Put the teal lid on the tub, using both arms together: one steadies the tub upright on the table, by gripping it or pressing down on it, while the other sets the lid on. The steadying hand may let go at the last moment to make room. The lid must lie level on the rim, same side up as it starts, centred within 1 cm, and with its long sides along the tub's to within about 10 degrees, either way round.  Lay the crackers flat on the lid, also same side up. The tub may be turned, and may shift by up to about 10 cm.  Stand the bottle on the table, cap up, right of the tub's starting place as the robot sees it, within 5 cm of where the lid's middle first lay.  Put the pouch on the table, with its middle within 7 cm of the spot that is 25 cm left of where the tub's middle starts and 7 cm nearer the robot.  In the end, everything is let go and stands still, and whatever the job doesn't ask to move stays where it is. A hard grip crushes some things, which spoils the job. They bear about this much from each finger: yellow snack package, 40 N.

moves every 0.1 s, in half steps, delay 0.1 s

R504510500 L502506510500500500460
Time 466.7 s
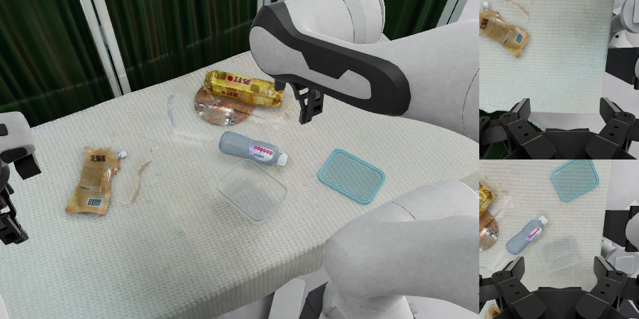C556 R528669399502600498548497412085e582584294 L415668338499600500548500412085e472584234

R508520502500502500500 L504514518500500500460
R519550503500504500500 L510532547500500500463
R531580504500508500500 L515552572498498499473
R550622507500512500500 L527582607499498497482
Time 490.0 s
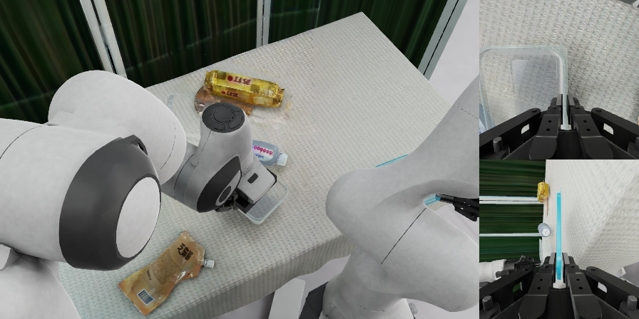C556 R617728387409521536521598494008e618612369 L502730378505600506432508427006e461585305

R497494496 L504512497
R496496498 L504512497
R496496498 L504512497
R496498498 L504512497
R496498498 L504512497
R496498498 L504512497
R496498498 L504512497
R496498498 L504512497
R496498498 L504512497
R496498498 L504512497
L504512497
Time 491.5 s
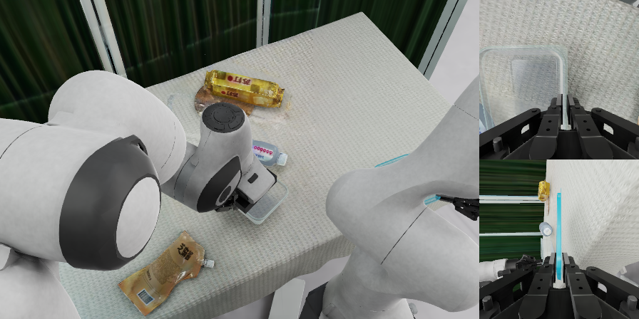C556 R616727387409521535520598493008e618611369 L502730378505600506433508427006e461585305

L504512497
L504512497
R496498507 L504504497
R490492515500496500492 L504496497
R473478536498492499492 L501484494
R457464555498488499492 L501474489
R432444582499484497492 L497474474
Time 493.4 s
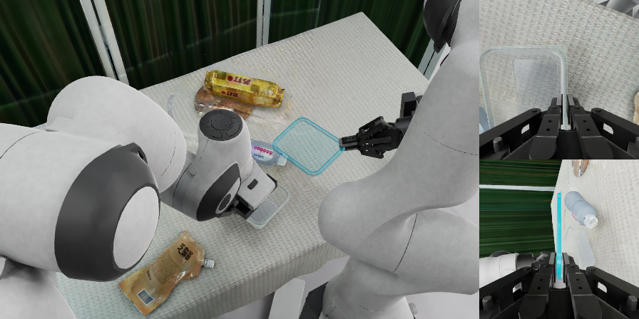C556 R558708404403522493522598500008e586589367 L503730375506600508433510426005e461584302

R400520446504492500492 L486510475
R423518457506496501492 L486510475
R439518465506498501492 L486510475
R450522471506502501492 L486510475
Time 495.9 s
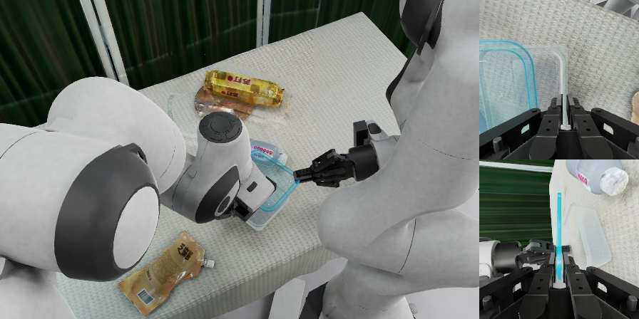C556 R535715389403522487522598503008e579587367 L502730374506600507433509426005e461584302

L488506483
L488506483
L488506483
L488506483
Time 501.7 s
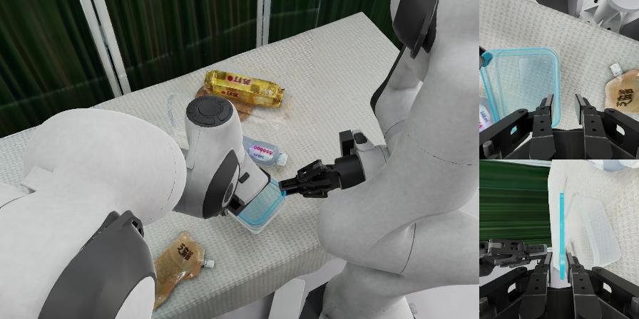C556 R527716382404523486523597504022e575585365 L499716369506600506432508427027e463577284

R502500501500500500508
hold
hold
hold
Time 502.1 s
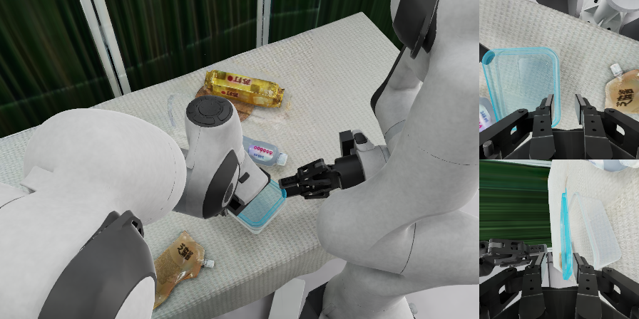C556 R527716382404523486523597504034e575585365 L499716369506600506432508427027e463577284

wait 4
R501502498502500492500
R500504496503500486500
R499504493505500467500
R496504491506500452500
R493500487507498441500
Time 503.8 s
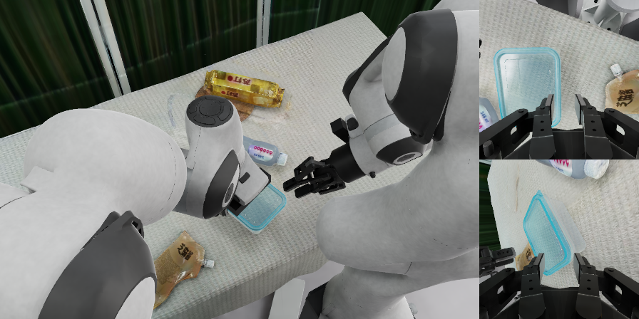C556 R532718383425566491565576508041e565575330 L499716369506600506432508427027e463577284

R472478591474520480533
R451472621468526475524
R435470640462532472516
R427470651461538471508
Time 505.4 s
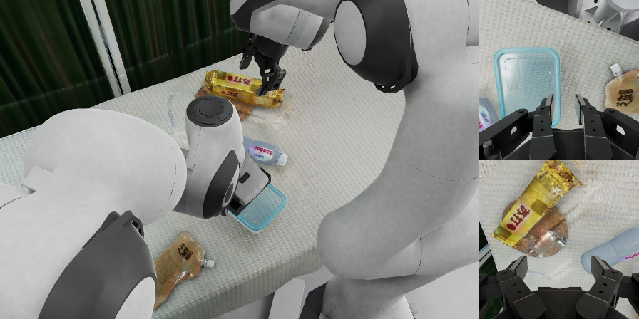C556 R509708452469595497544511411078e556582359 L499716369506600506432508427027e463577284

R474560583485576463500
R479562574489574463500
R483562565491570464500
R487558554494560468500
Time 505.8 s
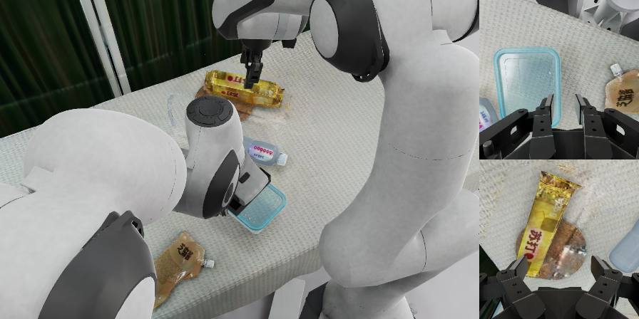C556 R507713461484599499507500400078e550588368 L499716369506600506432508427027e463577284

R491554545496552471500
R495544533496540476500
R498534526496528480500
R500524518496516485500
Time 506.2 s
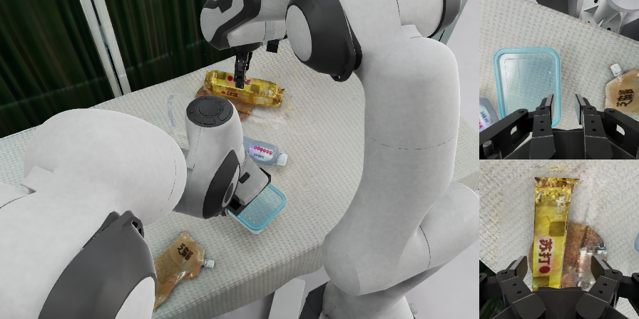C556 R505719466495600500481499402078e544592373 L499716369506600506432508427027e463577284

R502516514496508489500
R502514510496504491500
R504512506497502492500
R502514505497500492500
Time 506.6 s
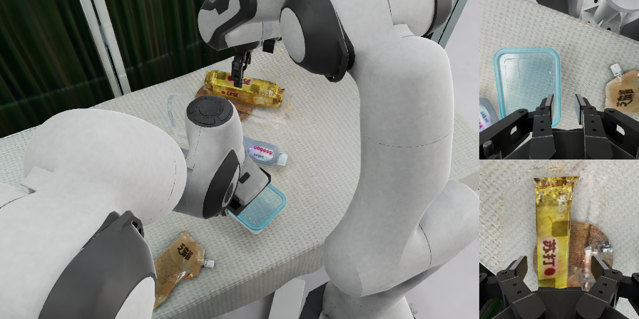C556 R505720468496600500476500403078e543594374 L499716369506600506432508427027e463577284

R501514503497500492500
R501514503497500492500
R501514503497500492500
R501514503497500492500
R501514503497500492500
R498512504497498492500
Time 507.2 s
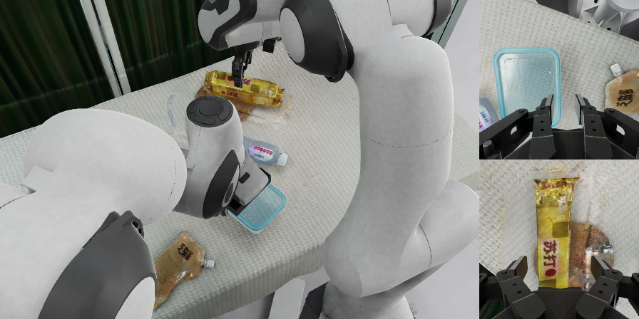C556 R505720468498600500475500403078e542594374 L499716369506600506432508427027e463577284

R498510504498498495500
R498506504
R501502503
hold
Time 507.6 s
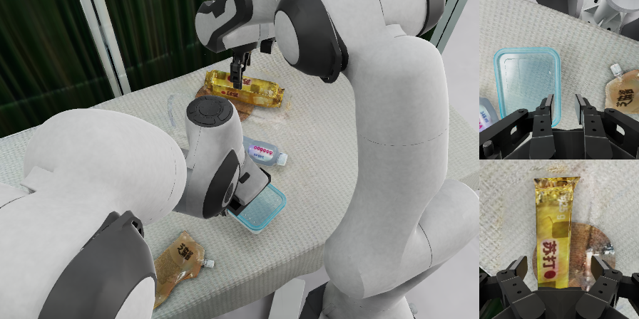C556 R505721468500600500476500403078e541595375 L499716369506600506432508427027e463577284

hold
hold
hold
hold
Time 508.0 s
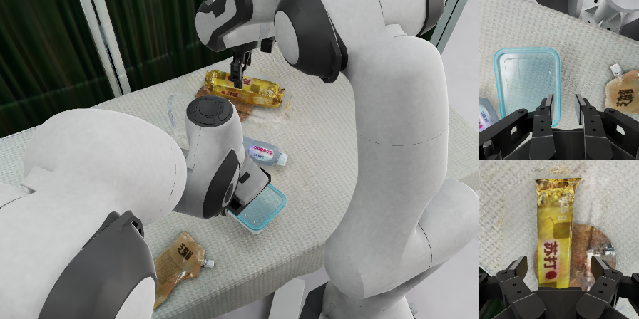C556 R505721468500600499476499403078e541595375 L499716369506600506432508427027e463577284

hold
R499512502 L493498496
R501522503 L485496490
R500542504 L463488475
R500560509 L445482459
R500572513 L415472437
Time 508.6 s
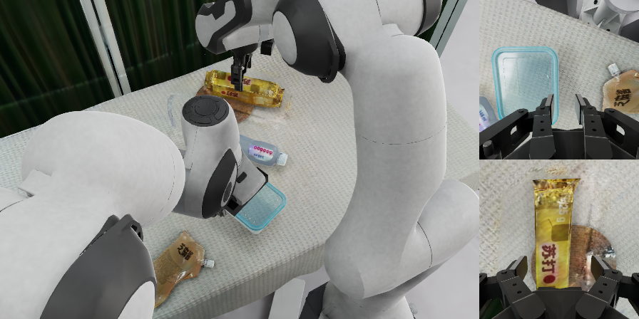C556 R506725468501600498476498403078e540597377 L496715368507600505433508426027e464577280

R498576517 L393462420
R496562516 L375454406504502504500
R496546518503502504500 L364448396504502504500
R495524515504502504500 L360446390507502504500
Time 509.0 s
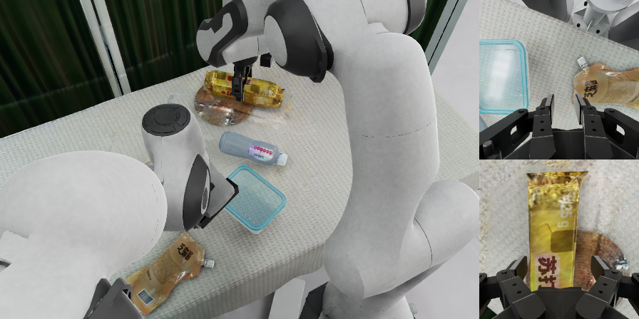C556 R506734468502600497476498403078e538601380 L482711359507600504433507426027e464576266

R495510515504502504500 L361446388507502504500
R494500513504502506460 L367448391508502502500
R495498511504502506460 L371452395505502503500
R496500509504502506460 L378458408506502505500
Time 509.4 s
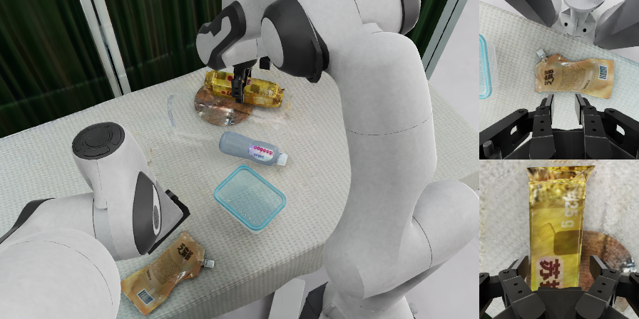C556 R506737469502600498476498403071e537603382 L464704344508600504433508426027e467580242

R497500505504502506460 L383464417505502507500e779648425
R497502505502502505460 L397472433506502510500e803660479
R497502505502502505460 L401480439504500513500e784664521
R496494503502502505460 L411488449504498515500
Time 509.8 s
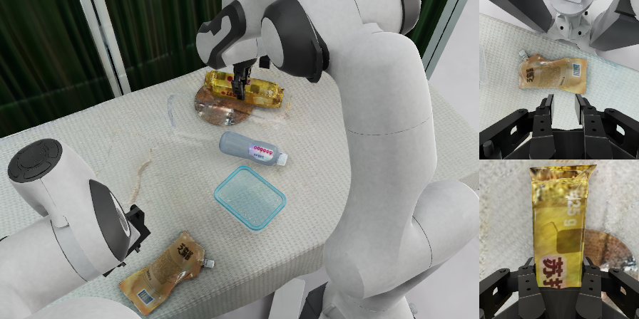C556 R506736470502600498476499403045e537603382 L453698334512599505432512427027e488593229

R496486503502502505460 L430492461502498514500
R496460503502502505460 L457498474502498510500e575566520
R496434503 L477502484501500507500
R498418499 L483508489
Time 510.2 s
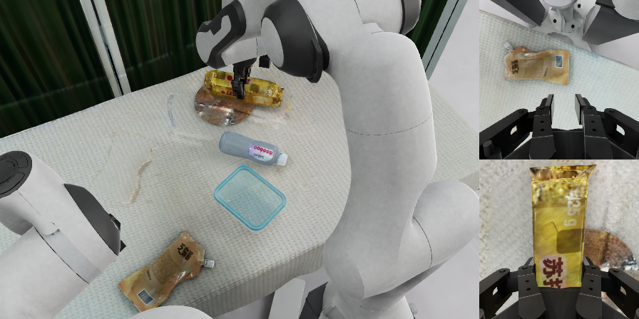C556 R506735470502600499476499403045e537603381 L444696330508599507432510427027e511607233

R500408496 L485510490
R500420491 L484510492
R501438489 L484510492
R502462487 L482510491
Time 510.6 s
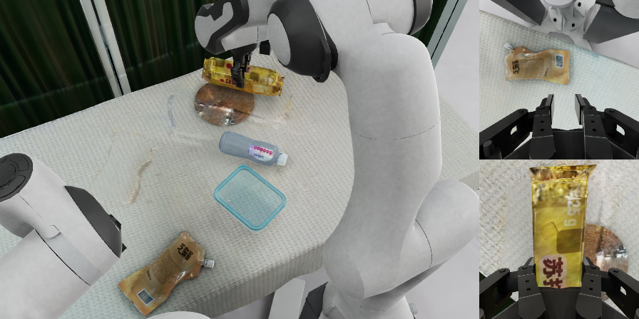C556 R505725471501600499476499403044e539599378 L445696330507599508432511428027e512609232

R502478487 L482510491
R503486486 L482510491
R502488487 L482510491
R502488487 L482510491
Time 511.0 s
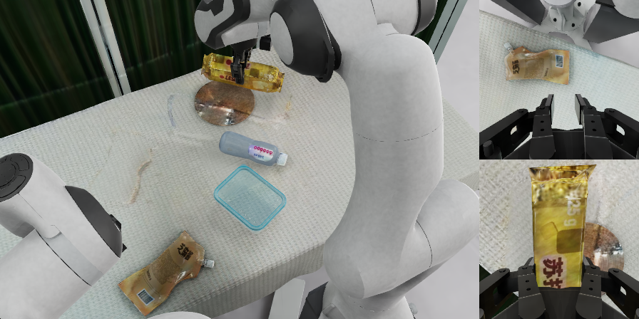C556 R505723471501600499476499403044e540598377 L444696329507599508432510428027e513609232

R502488487 L484508492
R502488487 L489506495
R502488487 L495502497
R502488487
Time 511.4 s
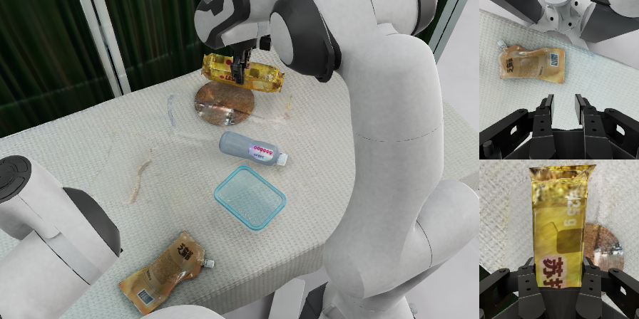C556 R505723471501600499476499403044e540598377 L442697328505600507432509427027e514610234

R504488488
R503488490
R501492494
R500494496
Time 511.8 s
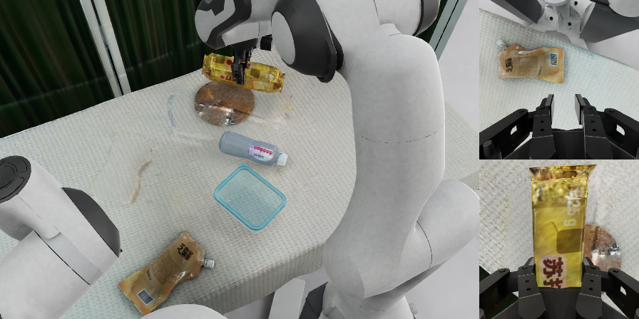C556 R505722470501600499476499403044e540597376 L442697328505600507432508427027e515610235

R500498496
hold
hold
hold
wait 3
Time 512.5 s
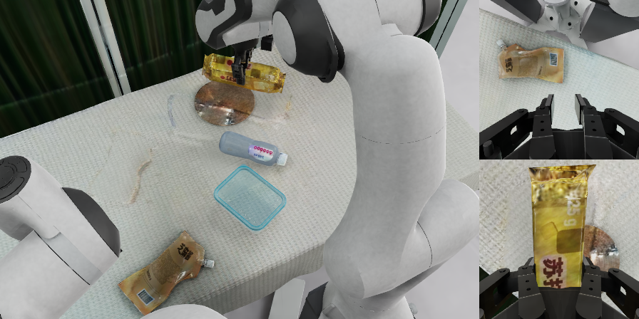C556 R506722470501600499476499403044e540596376 L442697328505600507432508427027e515610235

hold
hold
hold
hold
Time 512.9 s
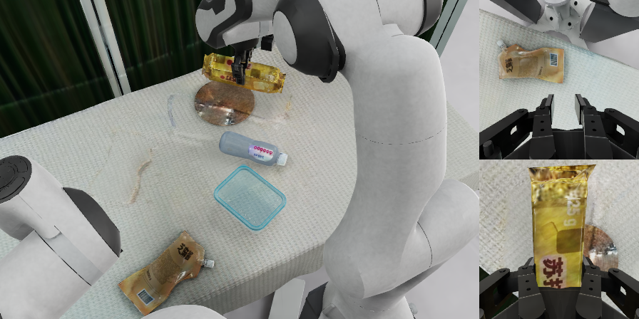C556 R506721469500600499475499403044e540596376 L442697328505600507432508427027e515610234

hold
hold
R496498494
R495494484
R491486455
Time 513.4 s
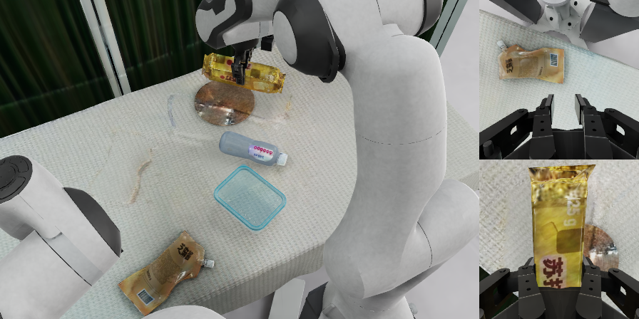C556 R505721469500600499475499403044e541596375 L442697328505600507432508427027e514610234

R487478431
R485468396
R486462372
R491460352
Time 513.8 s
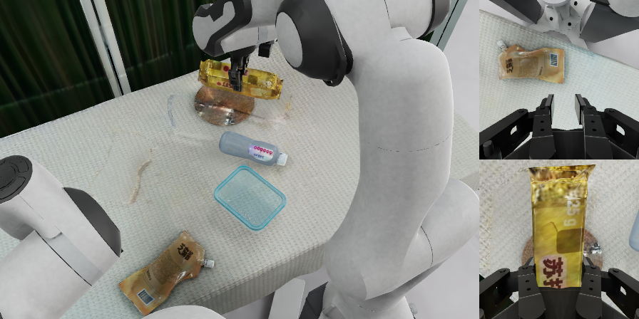C556 R503720461500600498477498403044e541592370 L442697328505600507432508427027e514610234

R499462341
R510468337
R519472337
R527480339
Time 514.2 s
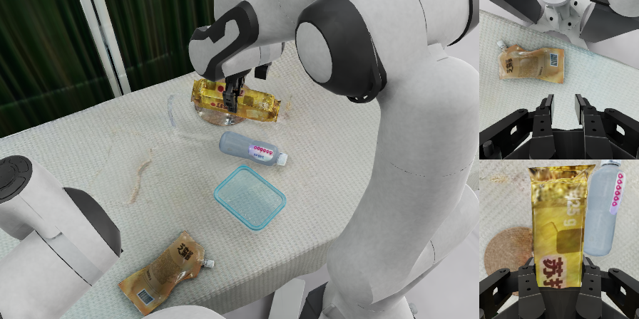C556 R501716439499600497476497403044e546583357 L442697328505600507432508427027e514610234

R530484341
R533490344
R535494345505502498490
R537496349505502498490
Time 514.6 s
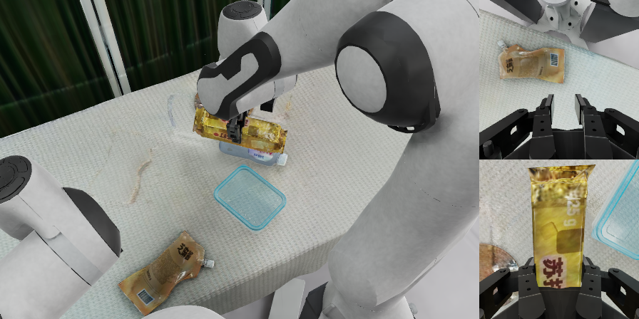C556 R504715416499600497476496403044e554577342 L442697328505600507432509427027e514610234

R536496352505500498490
R533494367507500499490
R528494382507500499490
R521500412507502499490
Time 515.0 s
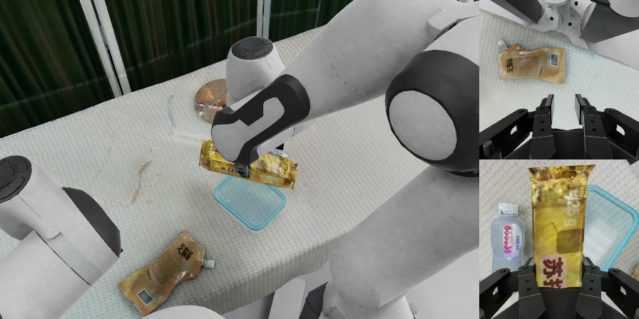C556 R509716394500600496476496403044e563575329 L442697328505600507432509427027e514610234

R515506438507502499490
R506516465504504500490
R500524482
R495526493
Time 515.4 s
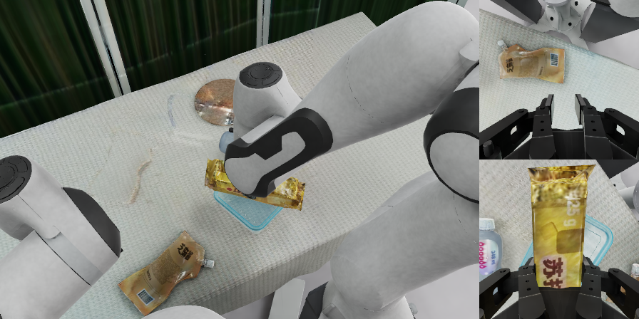C556 R513718384500600498477498403044e568575322 L442697328505600507432509427027e514610234

R492526498
R488520501
R487514503
R487510503
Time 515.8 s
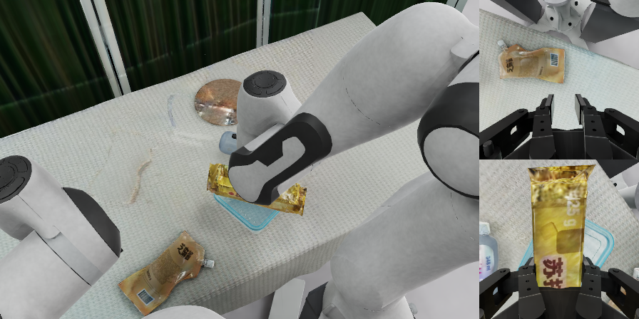C556 R513721383499600499476499403044e567575323 L442697328505600507432509427027e514610234

R487506504
R487504504
R487504504
R487504504
R487504504
R487504504
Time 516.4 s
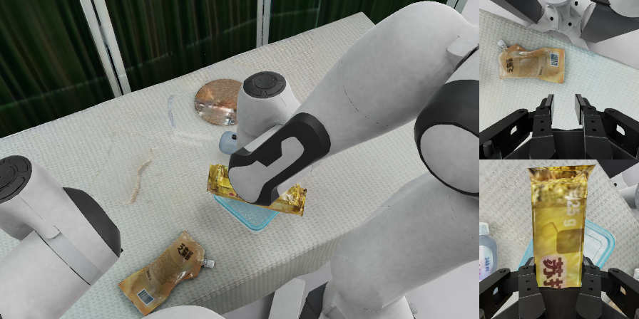C556 R513721383499600499476499403044e566575324 L442697328505600507432509427027e514610234

R487504503
R491502504
R493502505
R496500504
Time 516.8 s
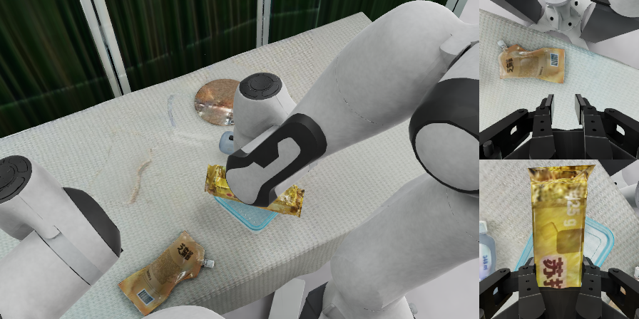C556 R512721383500600499475499403044e565575325 L442697328505600507432509427027e514610234

R497500505
R498500504
hold
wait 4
R499500502500500500528
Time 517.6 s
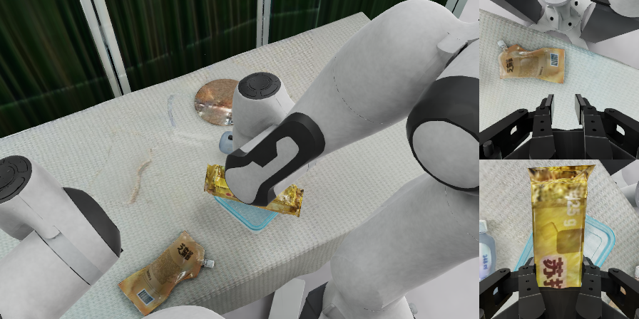C556 R512722383500600499475499403044e564575325 L442697328505600507432509427027e514610234

R501500503500500500528
R501500503500500500528
R502500501500500500521
R503500499500500500513
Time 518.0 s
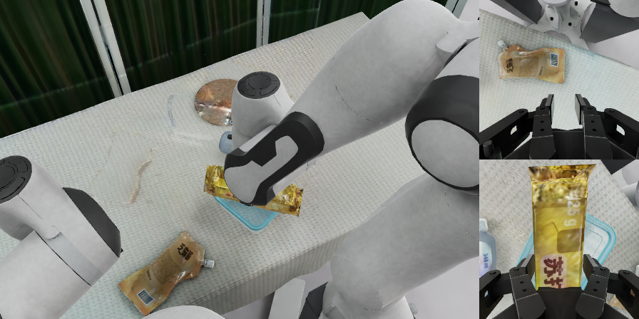C556 R511721383500600499475499403063e564575325 L442697328505600507432509427027e514610234

R503502499500500500505
hold
R503502499
R504502497
R505502498
R505502498
R505502498
R505502498
R505502498
R504502497
R504490497
R504480497
R504450497
R505422498
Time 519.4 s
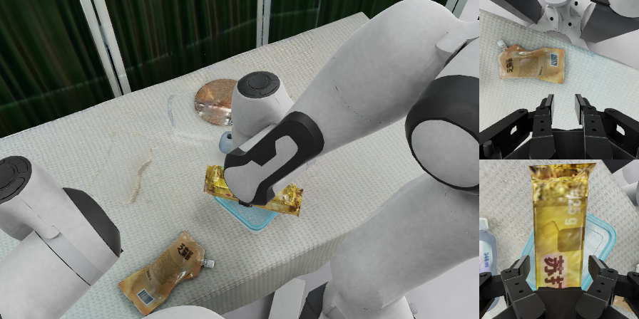C556 R511721383500600499475499403072e565575324 L442697328505600507432509427027e514610234

R502410510
R499408520
R496434549496500503500
R494460575492502503500
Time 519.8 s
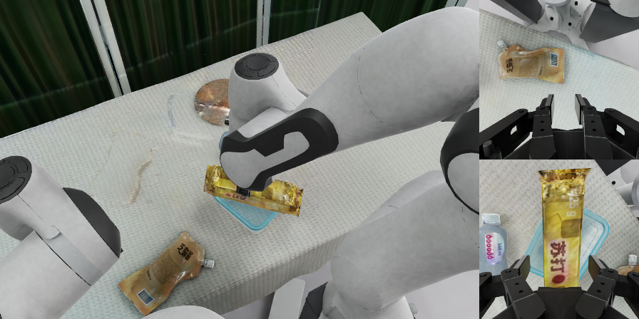C556 R510711385499600500474499403072e571576318 L442697328505600507432509427027e514610234

R488486613486502502500
R485506642479504501500
R494530647475504501500
R505550643470504501500
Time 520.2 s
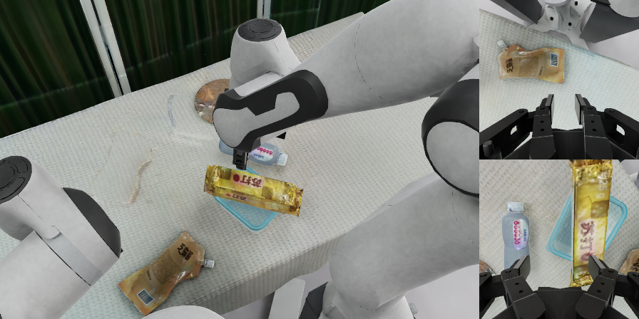C556 R508706400495600497471495404072e567575325 L442697328505600507432509427027e514610234

R522568614470502501500
R533574590472502502500
R538568562477500502500
R541558543479500503500
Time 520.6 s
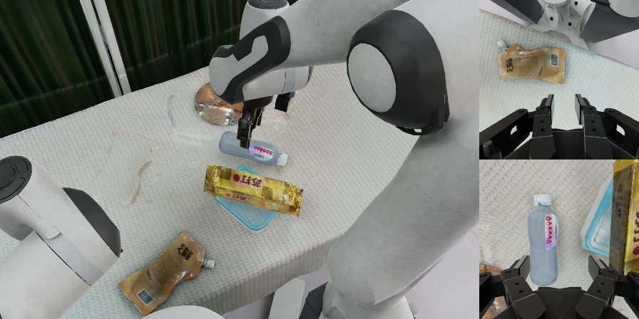C556 R511715416493599485468484407072e555577344 L442697328505600507432509427027e514610234

R531538527483498503500
R523522516487498503500
R513506511492496503500
R506496505495496502500
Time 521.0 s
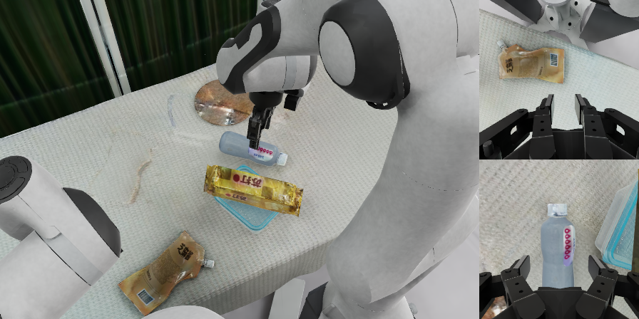C556 R516724420492597479466477409072e551581353 L442697328505600507432509427027e514610234

R503492504495496502500
R504490502495496502500
R504490502495496502500
R504490502
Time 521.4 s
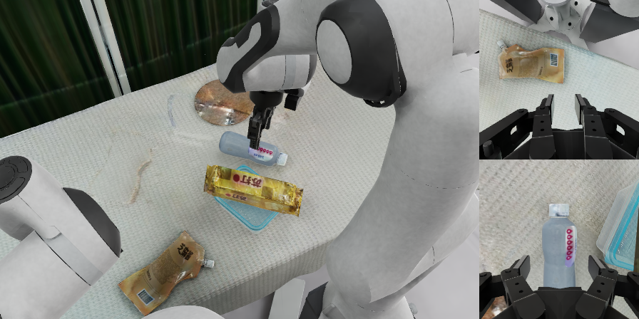C556 R516724420492597478466477409072e550581354 L442697328505600507432509427027e514610234

R504492502
R504492502
R504492502
R504492502
R504492502
R505492503
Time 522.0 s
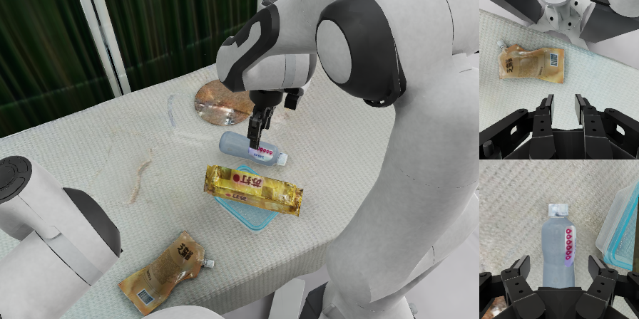C556 R516723420492597477467476409072e550581354 L442697328505600507432509427027e514610234

R505494503
R504496502
R501498498
hold
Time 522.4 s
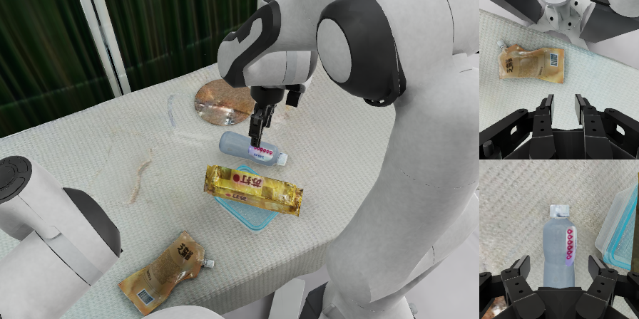C556 R516723421492597476468475409072e551581354 L442697328505600507432509427027e514610234

hold
R500510496
R499522493
R496542489
R494560486503502499500
R491572487
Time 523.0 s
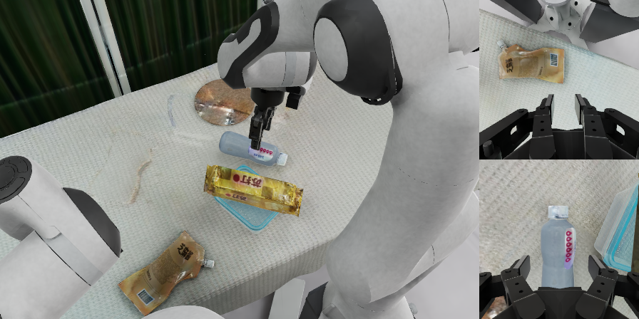C556 R516725420492596475468473409072e549582356 L442697328505600507432509427027e514610234

R492578485
R494566486
R495550488
R496530494
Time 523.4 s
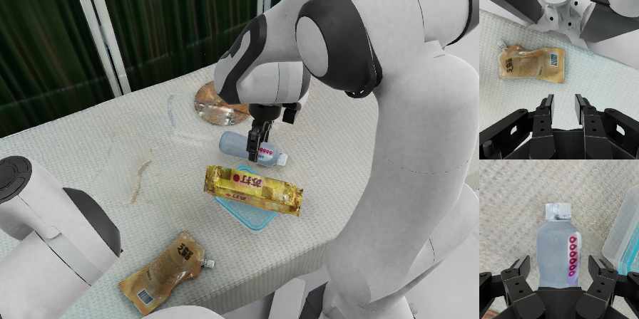C556 R515736417492596474467473410072e545585361 L442697328505600507432509427027e514610234

R496514498
R497504501506502501460
R496500503506502501460
R497500501504500500460
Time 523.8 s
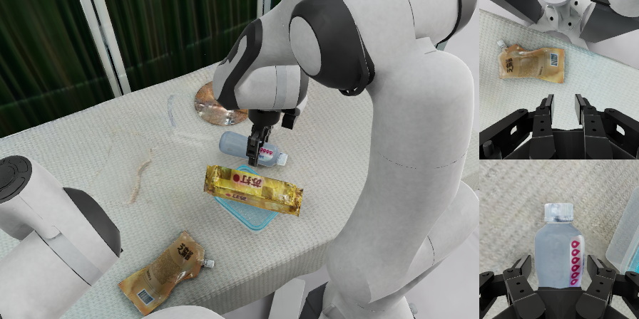C556 R515737417492596474467473410065e544586363 L442697328505600507432509427027e514610234

R497500501504500500460
R497500501504500500460
R497500501504500500460
R497500501504500500460
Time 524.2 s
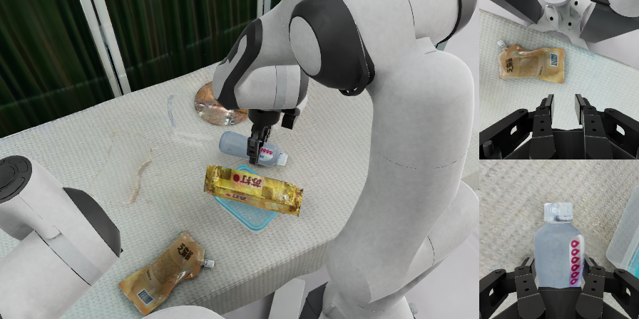C556 R515737417492596475466473410051e544586362 L442697328505600507432509427027e514610234

hold
hold
hold
hold
hold
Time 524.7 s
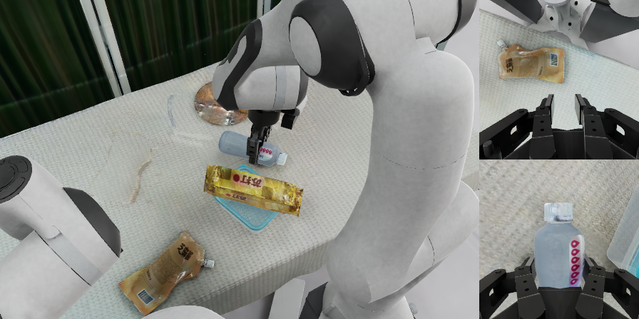C556 R515738417492597476467474409051e544586362 L442697328505600507432509427027e514610234

hold
hold
hold
R501492498
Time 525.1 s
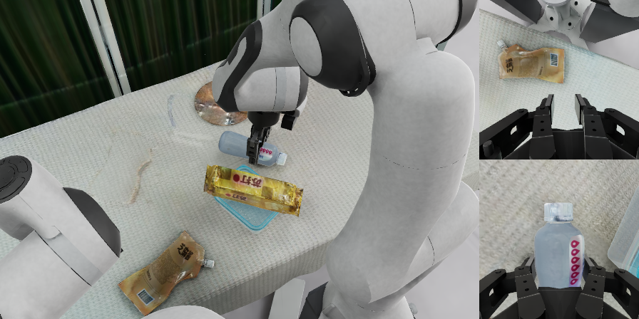C556 R515738417492597477467475409051e544586362 L442697328505600507432509427027e514610234

R501484498
R501462498
R501442498
R501428498
R503418495
R506426492
